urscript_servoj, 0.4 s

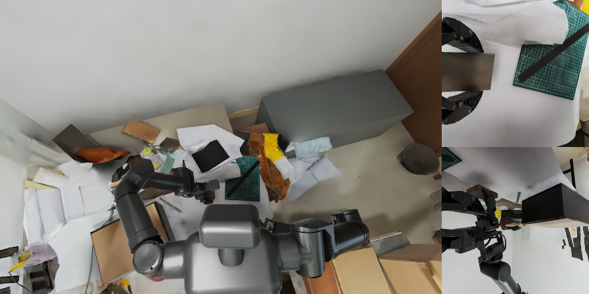R joints -24 -61 107 -113 64 21 -35, 166 -27 206, 42 89 -17, 7 15 99, 22. L joints 99 150 43 -99 66 22 4, 310 81 66, 4 -34 -94, -99 -13 0, 70. Camera 28 21 1394, 41 -2 -91, -6 -100 -1
servoj([-0.4205, -1.0702, 1.8622, -1.9658, 1.1209, 0.3716, -0.6050]) # right
rq_move(202) # right
servoj([1.7259, 2.6252, 0.7587, -1.7221, 1.1557, 0.3892, 0.0688]) # left
rq_move(86) # left

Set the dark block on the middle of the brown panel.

servoj([1.5115, 2.3202, 0.7508, -2.1426, 1.3552, 0.5246, 0.2906]) # left
rq_move(124) # left
